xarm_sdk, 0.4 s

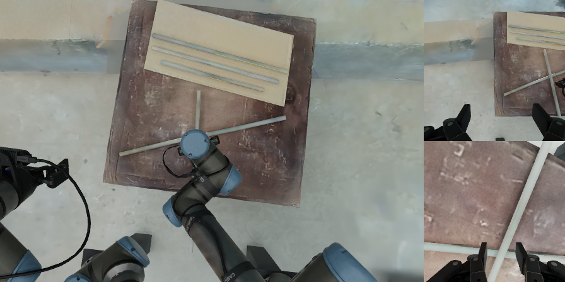R 479 14 75, 5 1 -100, -40 92 -1, 44. L 376 357 422, 47 -3 -88, -2 -100 3, 88. Camera 366 -53 1231, 12 2 -99, 11 -99 -1
right.set_servo_cartesian([479.3, 13.6, 74.9, -179.4, 2.9, -156.2])
right.set_gripper_position(430)
left.set_servo_cartesian([375.6, 356.7, 422.4, 178.2, -27.9, -0.5])
left.set_gripper_position(850)

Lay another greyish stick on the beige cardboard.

right.set_servo_cartesian([369.8, 22.1, 74.3, -180.1, 4.0, -175.4])
right.set_gripper_position(479)
